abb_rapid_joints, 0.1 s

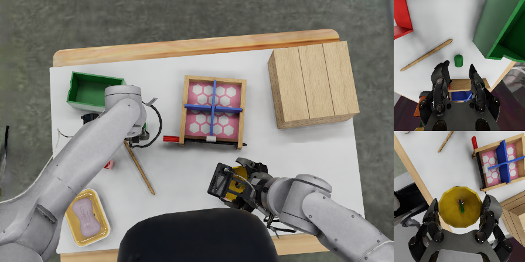R joints -91 -42 59 -130 -60 -16 59, 260 -103 155, 26 48 -84, 90 -43 3, 97. L joints 42 -74 -29 -66 -112 48 66, 436 124 50, 7 -1 -100, 100 -2 7, 43. Camera 186 -9 1345, 17 -1 -99, -8 -100 0
T_ROB_R: MoveAbsJ [-91.0,-41.7,58.9,-129.7,-59.5,-16.0,58.7], vmax, fine, tool0;
T_ROB_R: g_MoveTo 97.4;
T_ROB_L: MoveAbsJ [41.9,-73.6,-29.5,-66.0,-112.4,47.6,65.7], vmax, fine, tool0;
T_ROB_L: g_MoveTo 43.1;

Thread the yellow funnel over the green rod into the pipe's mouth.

T_ROB_R: MoveAbsJ [-91.0,-42.8,57.6,-128.2,-60.9,-16.3,57.5], vmax, fine, tool0;
T_ROB_R: g_MoveTo 83.0;
T_ROB_L: g_MoveTo 41.8;
